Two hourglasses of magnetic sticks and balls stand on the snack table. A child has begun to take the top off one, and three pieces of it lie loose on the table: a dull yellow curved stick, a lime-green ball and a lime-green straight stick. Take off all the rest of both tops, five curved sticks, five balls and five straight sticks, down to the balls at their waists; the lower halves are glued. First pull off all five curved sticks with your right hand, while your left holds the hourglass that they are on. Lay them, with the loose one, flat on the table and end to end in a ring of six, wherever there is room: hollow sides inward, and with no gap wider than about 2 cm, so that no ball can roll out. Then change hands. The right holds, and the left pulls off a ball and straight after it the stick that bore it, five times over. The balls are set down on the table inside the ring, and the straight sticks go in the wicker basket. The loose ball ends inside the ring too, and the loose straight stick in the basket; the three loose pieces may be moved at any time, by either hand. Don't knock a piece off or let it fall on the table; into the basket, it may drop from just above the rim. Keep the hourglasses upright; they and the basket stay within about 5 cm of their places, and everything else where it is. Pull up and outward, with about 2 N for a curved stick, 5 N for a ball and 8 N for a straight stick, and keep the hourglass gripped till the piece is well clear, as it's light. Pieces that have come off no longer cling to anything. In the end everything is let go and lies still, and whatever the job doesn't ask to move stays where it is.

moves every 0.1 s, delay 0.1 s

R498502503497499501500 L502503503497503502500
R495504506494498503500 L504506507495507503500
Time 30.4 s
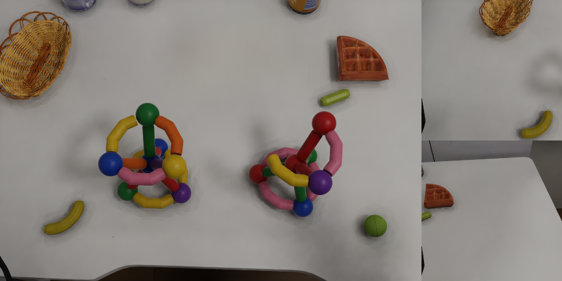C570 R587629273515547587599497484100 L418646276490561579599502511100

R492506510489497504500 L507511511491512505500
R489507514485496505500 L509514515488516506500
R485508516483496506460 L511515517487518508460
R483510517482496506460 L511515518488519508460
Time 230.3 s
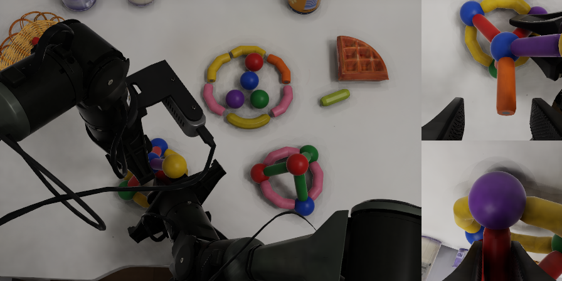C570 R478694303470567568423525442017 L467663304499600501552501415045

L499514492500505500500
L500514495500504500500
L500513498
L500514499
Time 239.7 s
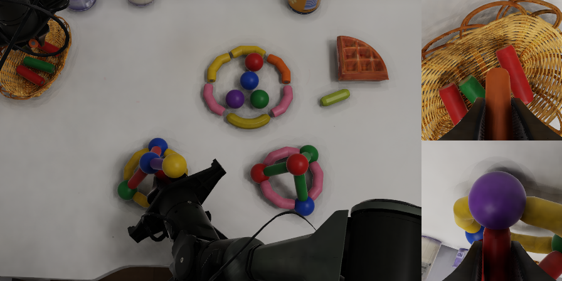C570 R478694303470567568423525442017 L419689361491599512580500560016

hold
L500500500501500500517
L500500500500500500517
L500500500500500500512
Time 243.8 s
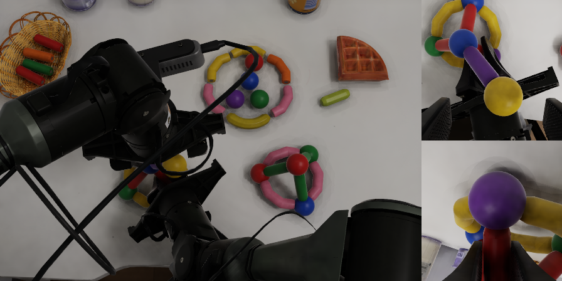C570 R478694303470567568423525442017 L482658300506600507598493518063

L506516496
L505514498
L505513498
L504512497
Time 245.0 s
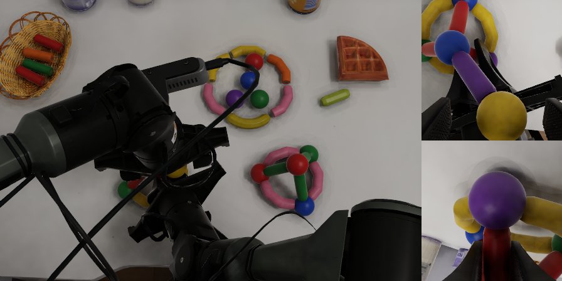C570 R478694303470567568423525442017 L483666300508599508598491517063

L502503497
L502502497
L502502497
L501501498
hold
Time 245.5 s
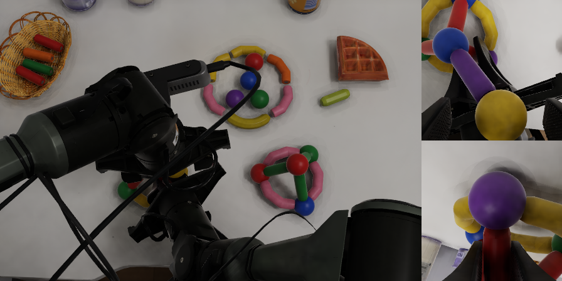C570 R478694303470567568423525442017 L484667299508599508598491517063

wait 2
L501501500
L501502501
L501502501
hold
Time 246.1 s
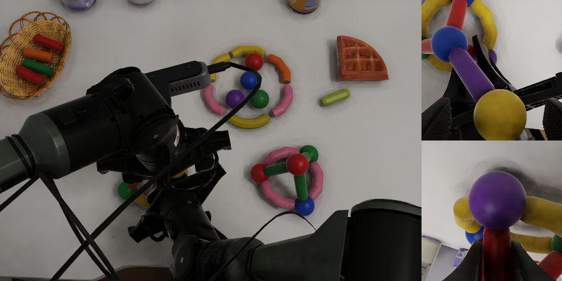C570 R478694303470567568423525442017 L484667299508599507598491517063

L500500500500500500460
L500500500500500500460
L500500500500500500472
L500500500500500500489
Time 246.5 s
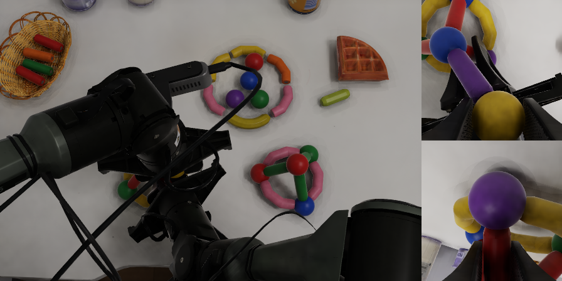C570 R478694303470567568423525442017 L484667299508599507598491517033

L500500500500500500489
L500500500500500500489
L501498499
L502497499
L502495498
L503494498
L506490496
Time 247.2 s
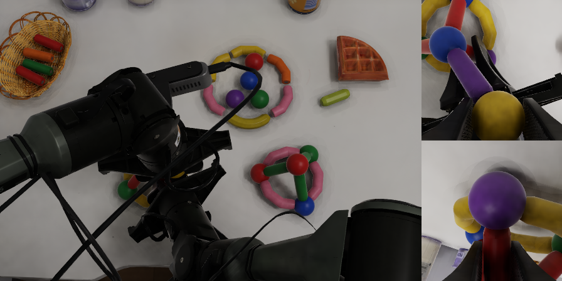C570 R478694303470567568423525442017 L484668299508599507598491517033

L508486495
L512475494
L515466492
L509473495
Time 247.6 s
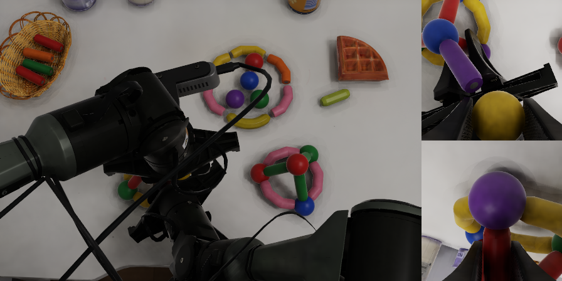C570 R478694303470567568423525442017 L487664298508599507598491517033

L503483497
L499490499
L499492500
L499492500
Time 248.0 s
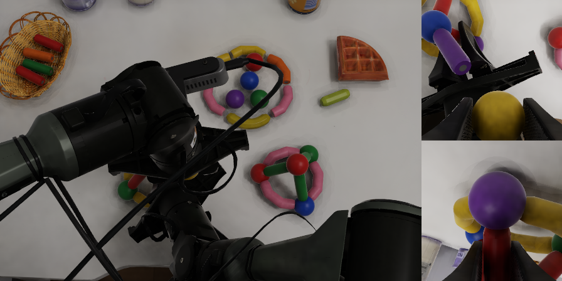C570 R478694303470567568423525442017 L489660296507600507598492517033

L499493500
L500495500
L500498500
hold
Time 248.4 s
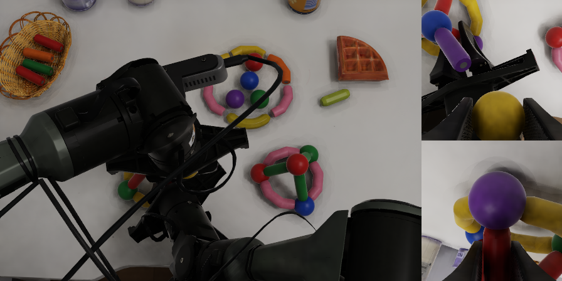C570 R478694303470567568423525442017 L489659296508599507598491517033

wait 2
L503502508499496499490
L507504516498492497490
L511508527496486496490
L512514535494482495490
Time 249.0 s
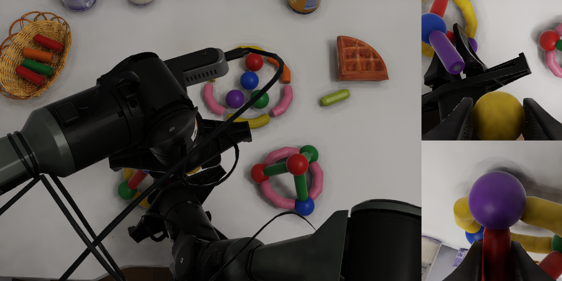C570 R478694303470567568423525442017 L490658299510599508597489521033

L512518539493479495490
L512519541493479494490
L513520542493479494490
L512521542494479493490
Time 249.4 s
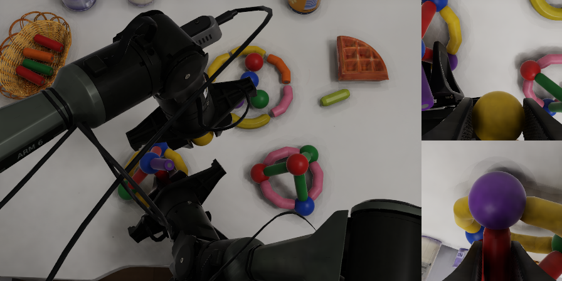C570 R478694303470567568423525442017 L494662310513599503590487542033

L511523542494479493490
L510525541494479493490
L510526541493479493490
L510526541493479493490
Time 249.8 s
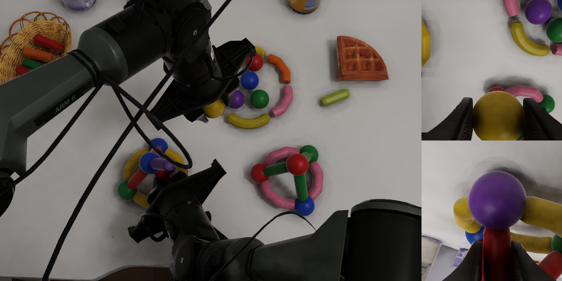C570 R478694303470567568423525442017 L497668323519598500577485562033

L509526541494479493490
L509526541494479493490
L508526541494479492490
L508527541494479492490
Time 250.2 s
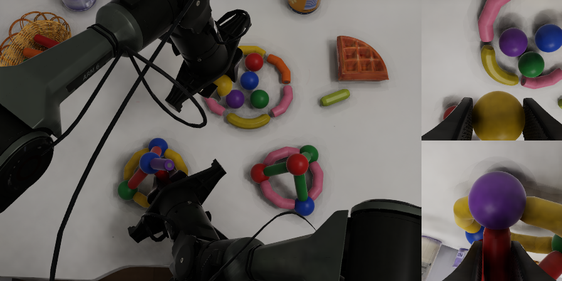C570 R478694303470567568423525442017 L501676335526597498560486579033

L507528540495479492490
L506529539495479492490
L504532533496483493490
L503532527497487494490
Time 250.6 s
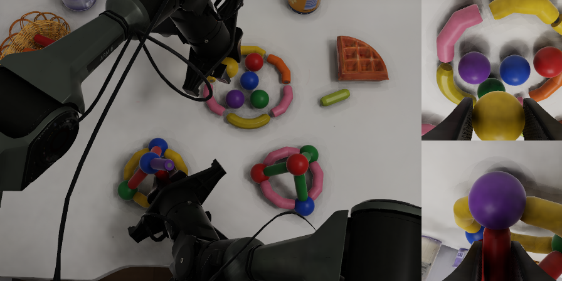C570 R478694303470567568423525442017 L504684347533594499540487591033

L502529520498490496490
L501526514499493497490
L500522509500496498490
L500520506
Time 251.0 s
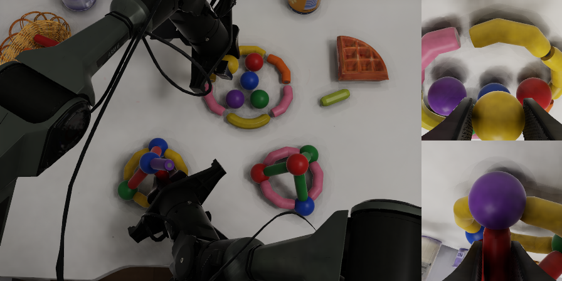C570 R478694303470567568423525442017 L504692352537593500530488595033

L499518504
L498518503
L497518502
L497518502
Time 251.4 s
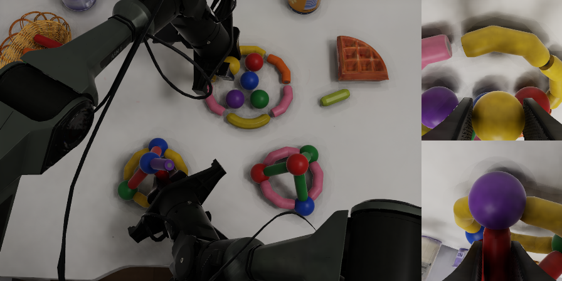C570 R478694303470567568423525442017 L505695353538593501529487595033

L497518501
L497517501
L497514501
L497512501
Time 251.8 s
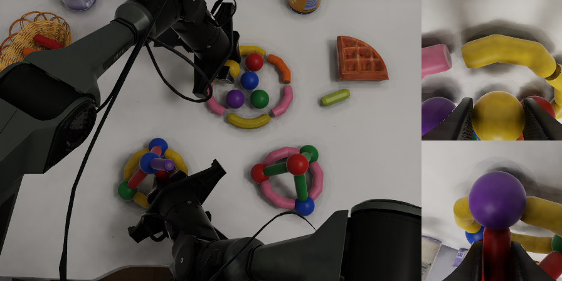C570 R478694303470567568423525442017 L505698353538593501529487595033

L497510501
L497509501
L497509501
L497509501
L497508501
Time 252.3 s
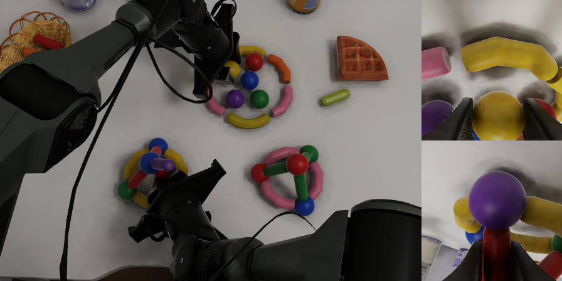C570 R478694303470567568423525442017 L505699353538593501529487595033

L498505500
L499502501
hold
hold
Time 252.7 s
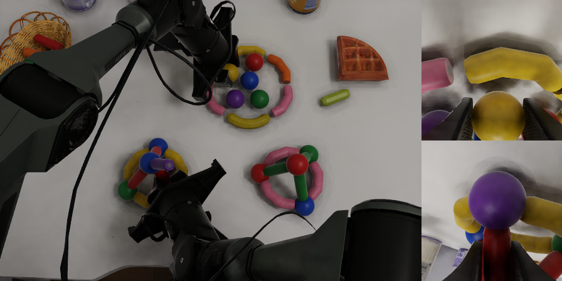C570 R478694303470567568423525442017 L504700353537593501529488595033

hold
hold
L500499501500500500514
L500499501500500500507
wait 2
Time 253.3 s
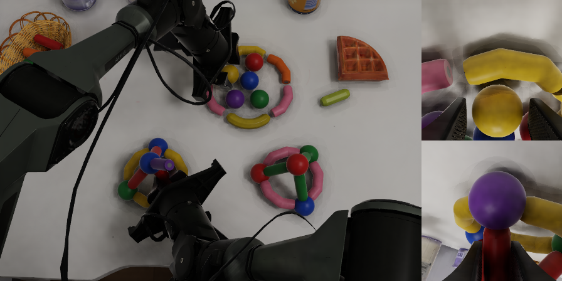C570 R478694303470567568423525442017 L504700353538593501529488595041

hold
hold
hold
L500492498
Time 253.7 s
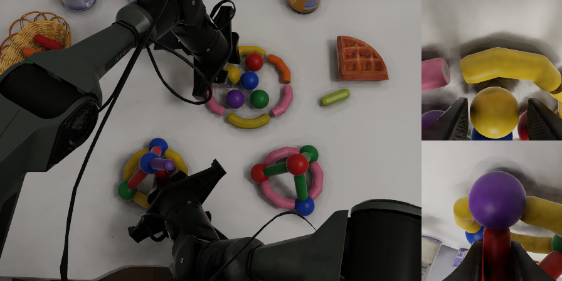C570 R478694303470567568423525442017 L504700354538593501529487595040

L500484498
L498473494
L495463490501501502500
L491460483501502504506
L487463475501502506506
